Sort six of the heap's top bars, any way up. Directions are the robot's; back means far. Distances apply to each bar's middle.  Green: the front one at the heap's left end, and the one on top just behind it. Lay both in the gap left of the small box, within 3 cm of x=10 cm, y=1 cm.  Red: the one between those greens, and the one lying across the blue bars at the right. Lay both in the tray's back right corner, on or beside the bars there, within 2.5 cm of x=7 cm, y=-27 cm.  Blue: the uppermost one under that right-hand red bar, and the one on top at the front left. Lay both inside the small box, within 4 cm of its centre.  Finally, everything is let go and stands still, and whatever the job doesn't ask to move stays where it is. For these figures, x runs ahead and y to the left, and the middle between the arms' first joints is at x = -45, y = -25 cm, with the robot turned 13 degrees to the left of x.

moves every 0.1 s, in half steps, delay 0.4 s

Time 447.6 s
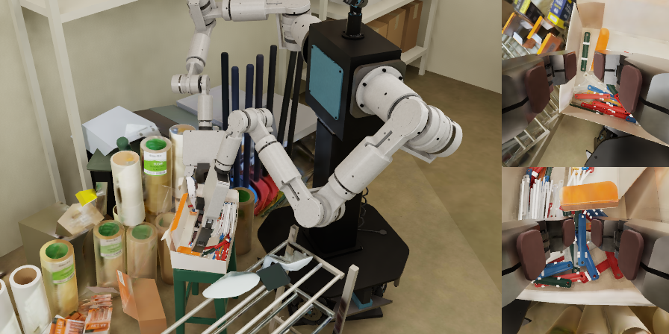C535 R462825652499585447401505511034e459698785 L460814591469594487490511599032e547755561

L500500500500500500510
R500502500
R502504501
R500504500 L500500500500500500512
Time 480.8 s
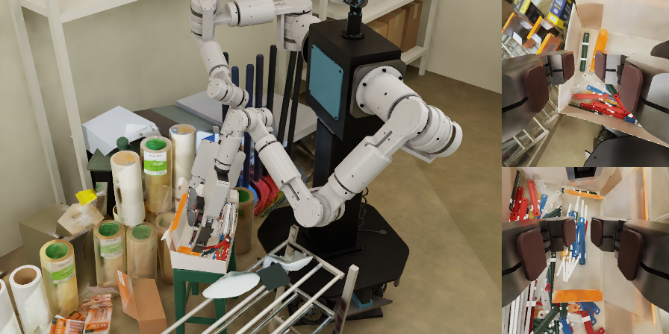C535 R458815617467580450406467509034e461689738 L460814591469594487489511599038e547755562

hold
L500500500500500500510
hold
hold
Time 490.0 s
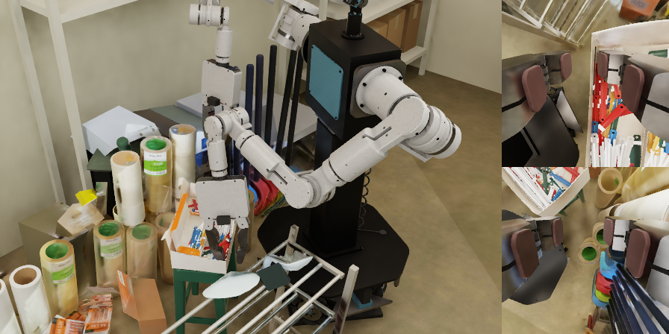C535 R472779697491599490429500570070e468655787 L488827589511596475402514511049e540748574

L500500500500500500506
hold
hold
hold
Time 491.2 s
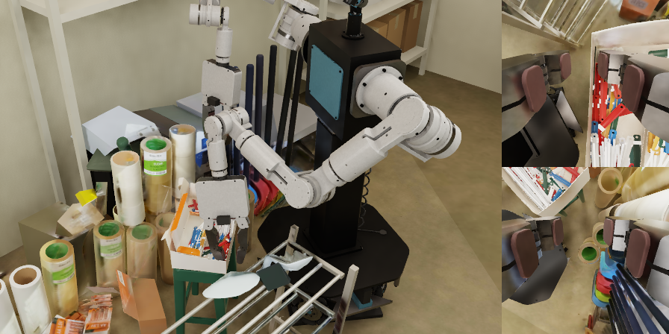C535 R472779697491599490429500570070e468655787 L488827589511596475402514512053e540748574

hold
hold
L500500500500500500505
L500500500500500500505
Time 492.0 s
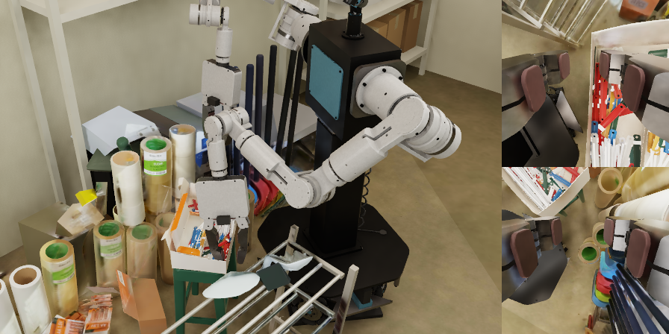C535 R472779697491599490429500570070e468655787 L488827589511596475402514512053e540748574

hold
hold
L500500500500500500506
hold
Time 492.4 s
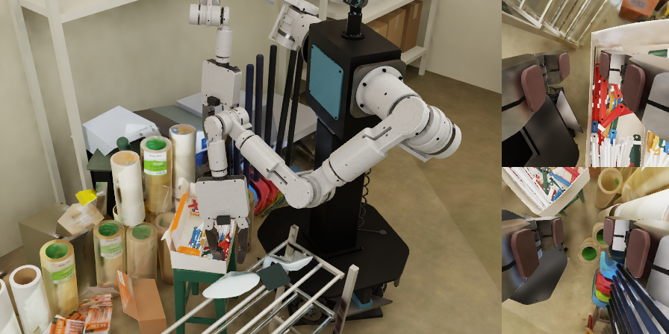C535 R472779697491599490429500570070e468655787 L488827589511596475402514512052e540748574

hold
L500500500500500500507
hold
hold
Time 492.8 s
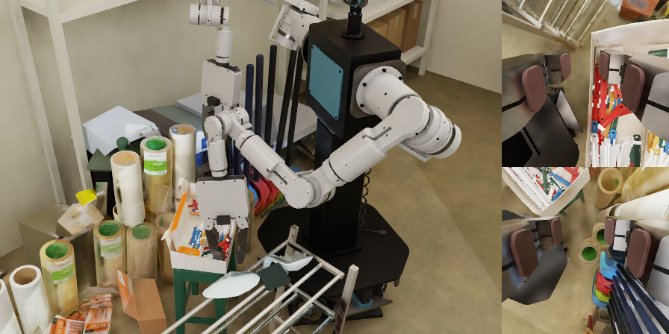C535 R472779697491599490429500570071e468655787 L488827589511596475402514512049e540748574

hold
L500500500500500500507
hold
hold
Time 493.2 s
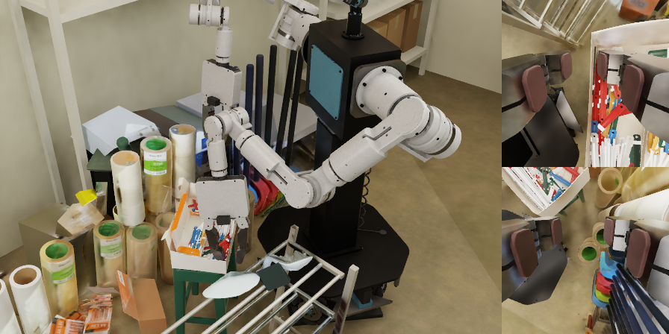C535 R472779697491599490429500570070e468655787 L488827589511596475402514512048e540748574

L500500500500500500507
hold
hold
hold
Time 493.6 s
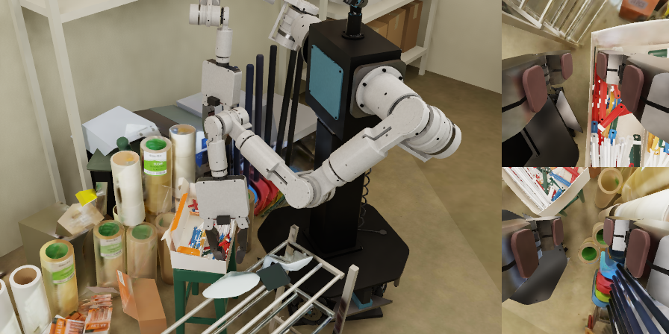C535 R472779697491599490429500570070e468655787 L488827589511596475402514512050e540748574

L500500500500500500507
hold
hold
L500500500500500500506
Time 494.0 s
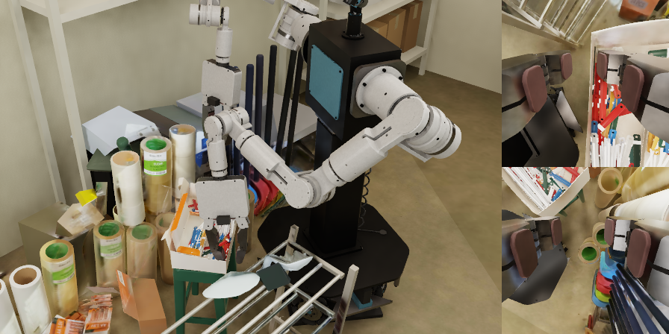C535 R472779697491599490429500570071e468655787 L488827589511596475402514512052e540748574

L500502500
L500504500
L500504500
L500504500500500500508
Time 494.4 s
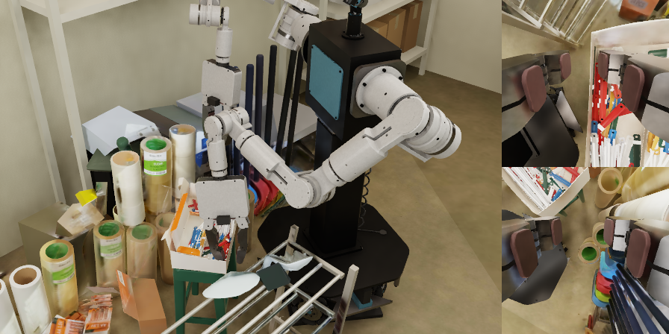C535 R472779697491599490429500570070e468655787 L488827589511596475402514512053e540748574

L500506500
L500506500e496494488
L500506500500500500506e496494488
L499504496
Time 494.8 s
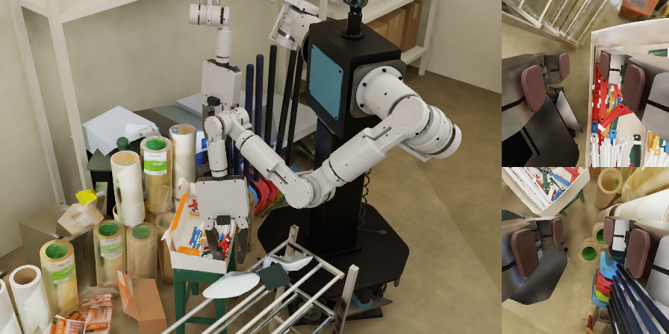C535 R472779697491599490429500570070e468655787 L488827589511596475402514512054e540748574

L501504498
hold
L500502500500500500508
L500504500
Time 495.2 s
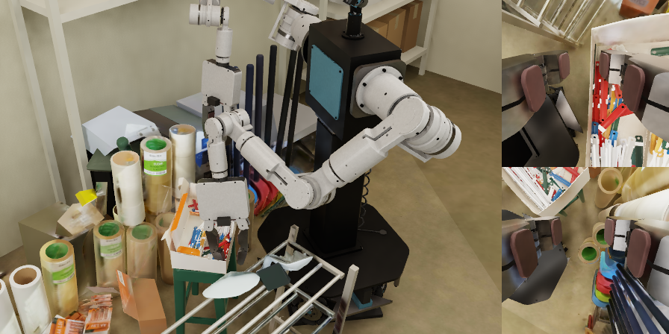C535 R472779697491599490429500570071e468655787 L488829589511596475402514512053e540748573

L500506500
L500506500500500500505
L500504500500500500506
L500504500
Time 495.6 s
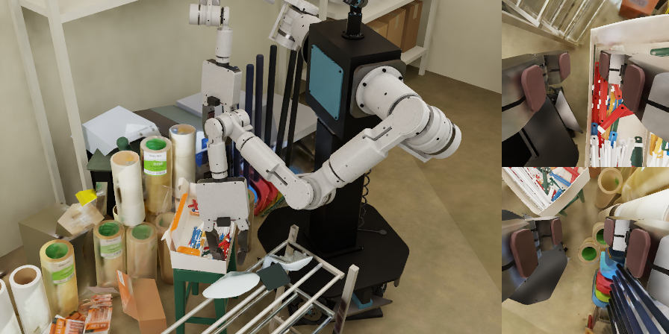C535 R472779697491599490429500570070e468655787 L488829589511596475402514512051e540748572

L500504500
L502504501500500500508
L502504501
L500504500
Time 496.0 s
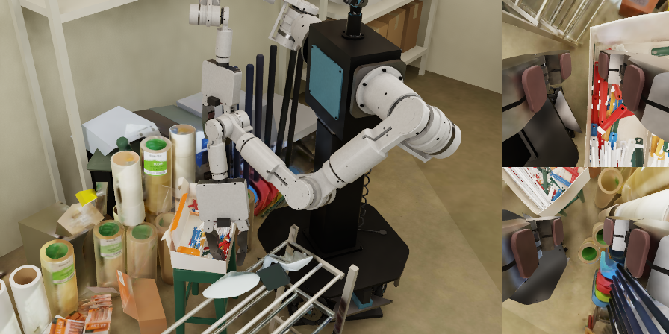C535 R472779697491599490429500570070e468655787 L488830589511596475402514512049e541748572

L500504500
L500504500
hold
L500504500
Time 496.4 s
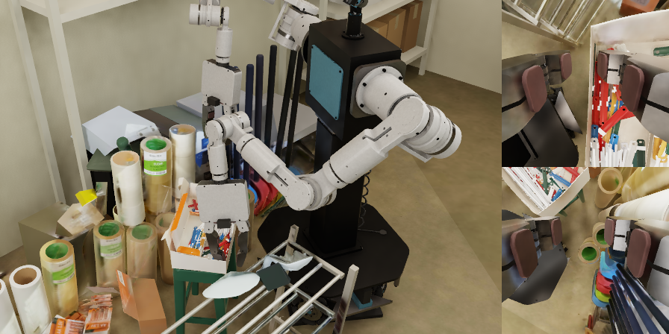C535 R472779697491599490429500570071e468655787 L488831589511596475402514512050e541749572

L500500500
L500500500
L501500496
hold
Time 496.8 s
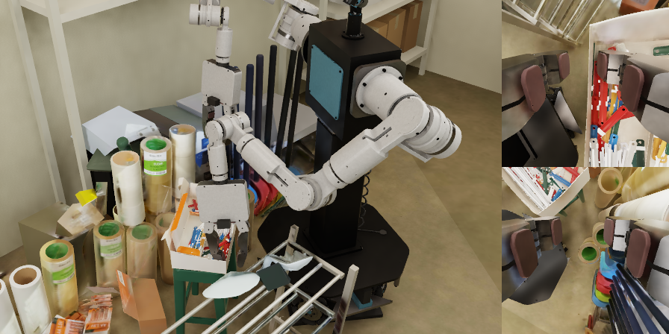C535 R472779697491599490429500570070e468655787 L488831590510596475402514512052e541749572

L499498502500500500505
hold
hold
hold
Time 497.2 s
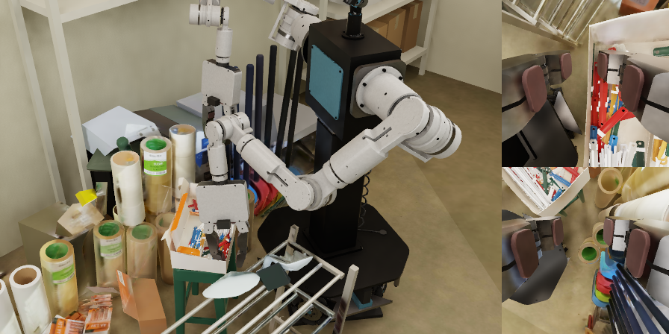C535 R472779697491599490429500570070e468655787 L488832589510596475402514512051e541749572

L500500500500500500505
hold
hold
hold
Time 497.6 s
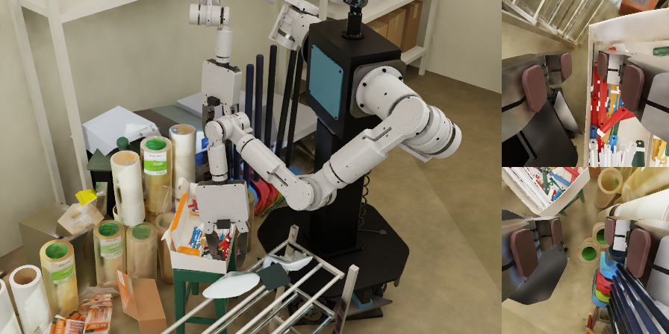C535 R472779697491599490429500570071e468655787 L488832589510596475402514512050e541749572

hold
L500502500500500500506
hold
hold
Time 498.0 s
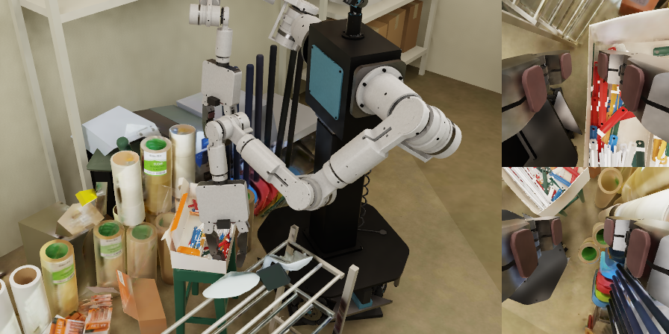C535 R472779697491599490429500570070e468655787 L488832589510596475402514512049e541749572

hold
L500500500500500500506
hold
hold
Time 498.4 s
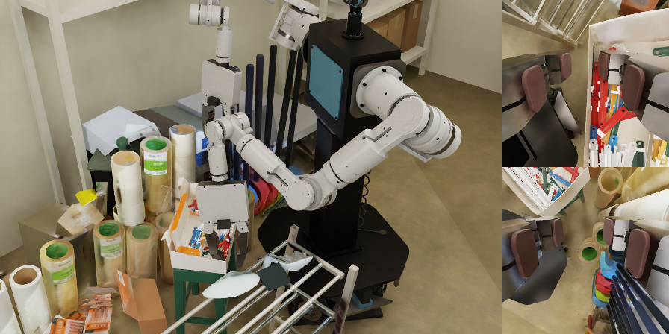C535 R472779697491599490429500570070e468655787 L488832589511596475402514512050e541749572

hold
L500498500500500500506
hold
hold
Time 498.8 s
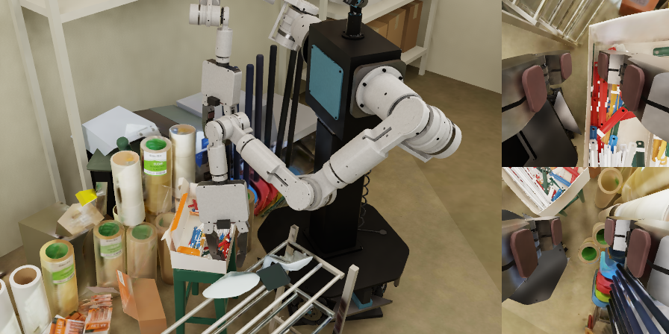C535 R472779697491599490429500570071e468655787 L488832589510596475402514512049e541749572

hold
L500500500500500500506
hold
hold
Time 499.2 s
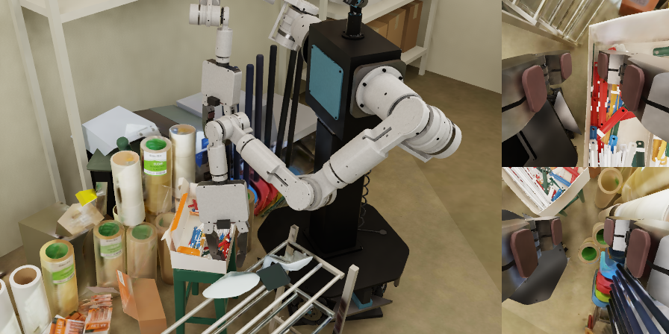C535 R472779697491599490429500570070e468655787 L488832589510596475402514512049e541749572

hold
L501500498500500500506
L500500500
hold
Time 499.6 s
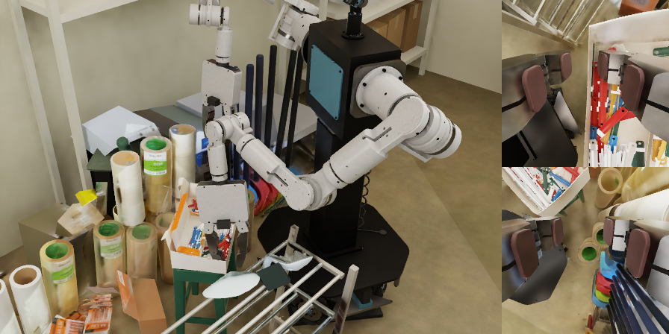C535 R472779697491599490429500570070e468655787 L488832589510596475402514512049e541749572

hold
L500500500500500500506
hold
hold
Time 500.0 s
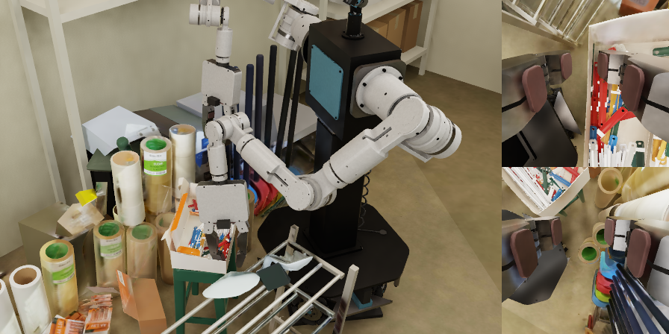C535 R472779697491599490429500570071e468655787 L488832589510596475402514512049e541749572

L500500500500500500506
hold
hold
hold
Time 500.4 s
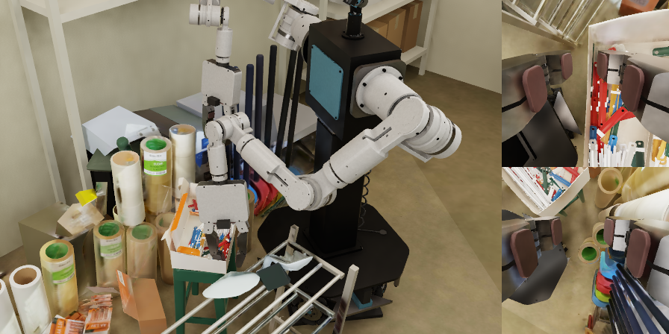C535 R472779697491599490429500570070e468655787 L488832589510596475402514512049e541749572

L500500500500500500507
hold
hold
hold
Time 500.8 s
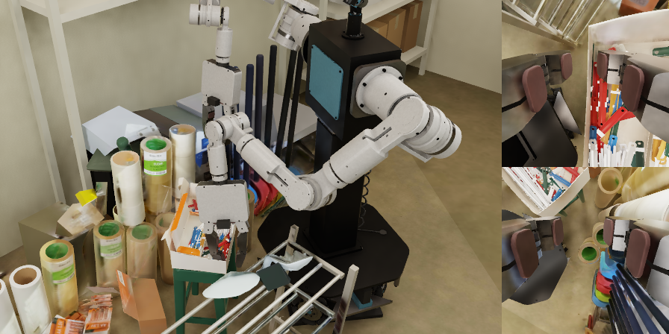C535 R472779697491599490429500570070e468655787 L488832589510596475402514512051e541749572

L500500500500500500507
hold
hold
L500500500500500500506
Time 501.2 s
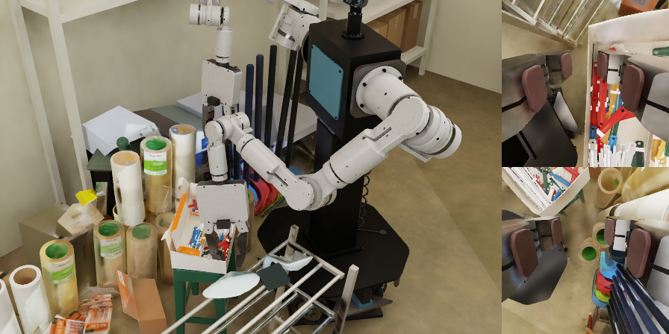C535 R472779697491599490429500570071e468655787 L488832589510596475402514512051e541749572

hold
hold
hold
L500500500500500500508
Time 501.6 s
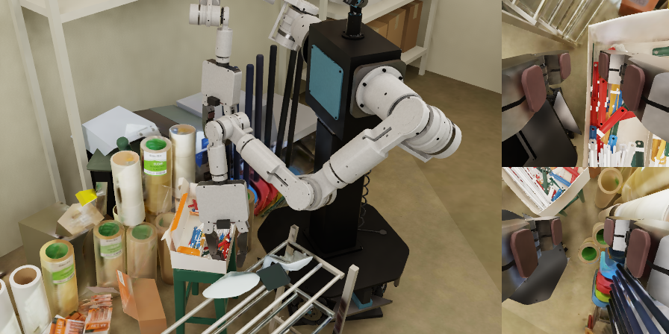C535 R472779697491599490429500570070e468655787 L488832589510596475402514512054e541749572

hold
hold
L500500500500500500506
L501500503
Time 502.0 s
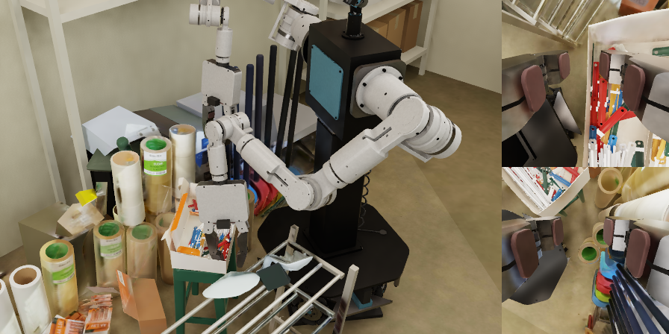C535 R472779697491599490429500570070e468655787 L488832589510596475402514512054e541749572

L501500504
L502498505
L502498505500500500508
hold
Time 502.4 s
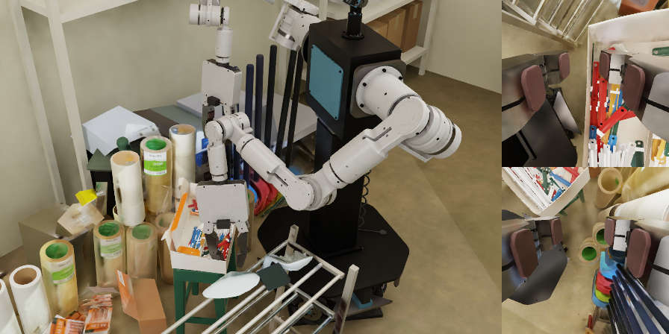C535 R472779697491599490429500570071e468655787 L488832589510596475402514512052e541749572

L501500503
L501500504500500500505
L501500504500500500505
L501500504
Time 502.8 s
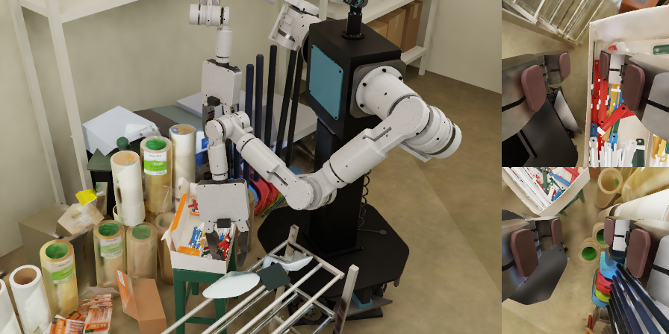C535 R472779697491599490429500570070e468655787 L488831590511596475402514512051e541749573

L502500505
L502500505500500500507
hold
L501500503
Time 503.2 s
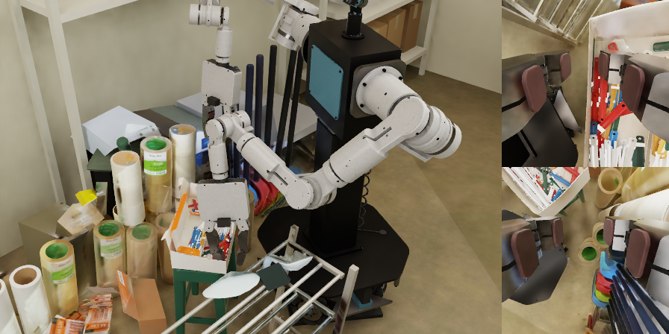C535 R472779697491599490429500570070e468655787 L488831591510596475402514512049e541749573

L501500504
L501498504500500500507
L501498504
L501500504
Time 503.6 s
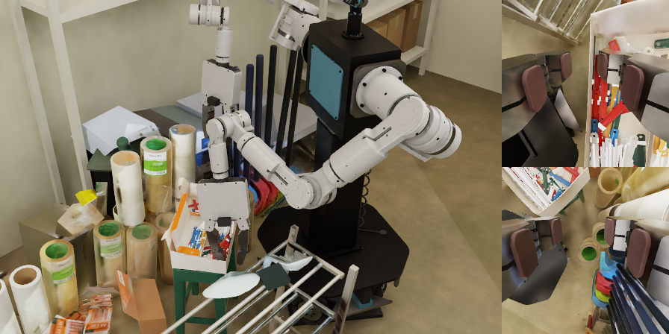C535 R472779697491599490429500570071e468655787 L488831592510596475402514512048e541749574

L501500504500500500506
hold
L501500503
L501500504
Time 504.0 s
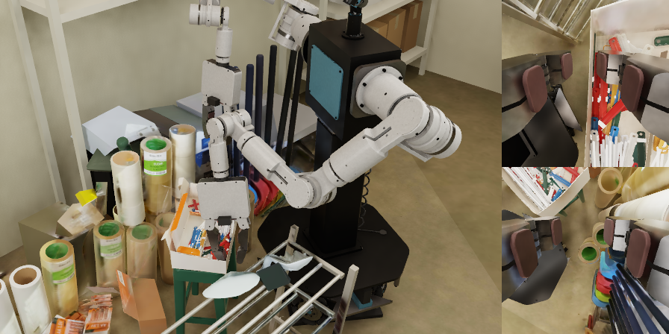C535 R472779697491599490429500570070e468655787 L489831593510596475402514512049e541749575

L501500504500500500508
L501500504
L502500505
L501500503500500500506
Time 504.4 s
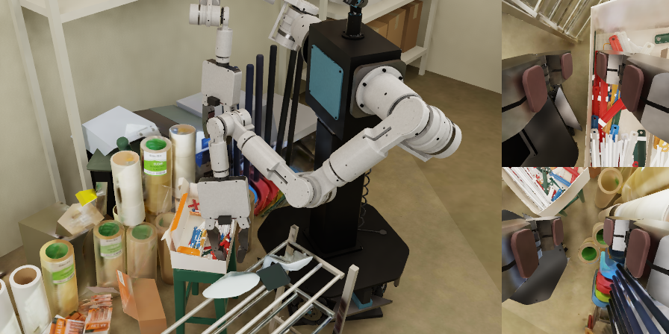C535 R472779697491599490429500570070e468655787 L489831594510596475402514512051e541748575

hold
hold
hold
L500500500500500500508
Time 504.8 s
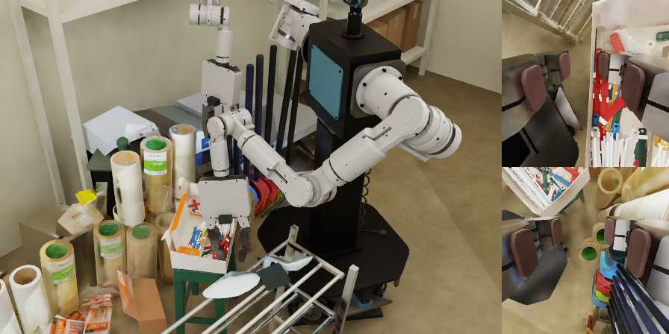C535 R472779697491599490429500570071e468655787 L489831594511596475402514512054e541748576

hold
hold
L500500500500500500506
hold
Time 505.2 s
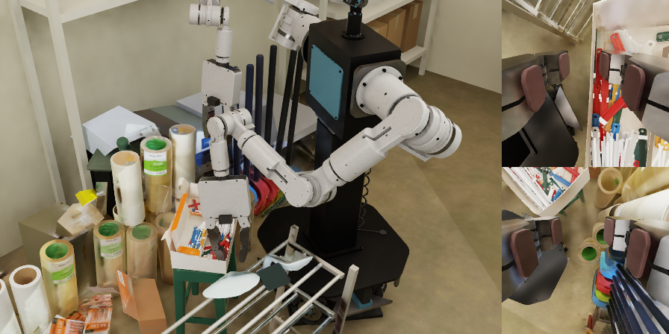C535 R472779697491599490429500570070e468655787 L489831594511596475402514511054e541748576

hold
hold
L500500500500500500508
hold
